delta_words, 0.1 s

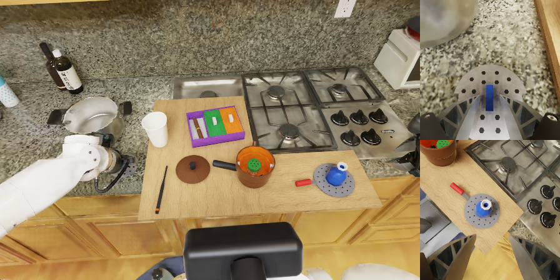R 428 493 357, -20 88 43, 66 -21 72, 44. L -327 711 509, -3 84 54, 100 1 4, 26. Camera 722, -2 76 65, 100 3 0

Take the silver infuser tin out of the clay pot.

R left 24 down 13 away 9 tipnear 1 ccw 6 tipright 2 open 7 L right 1 up 26 near 7 tipaway 1
